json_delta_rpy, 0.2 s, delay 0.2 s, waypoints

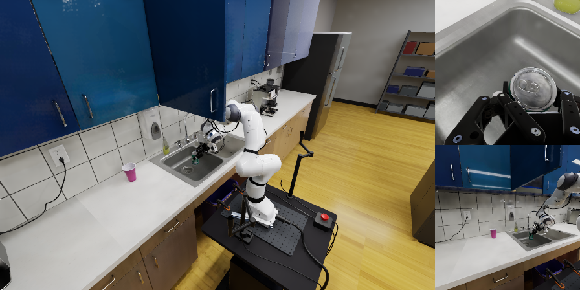R 638 -148 37, 54 50 -67, 69 -72 2, 59. Camera -358 853 977, 52 -69 -51, -80 -60 0

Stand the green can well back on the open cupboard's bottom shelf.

{"arm": {"position": {"x": -24.7, "y": -5.5, "z": 121.5}, "rotation": {"roll": 0.4, "pitch": 0.7, "yaw": -4.8}, "grip": 0.21}}
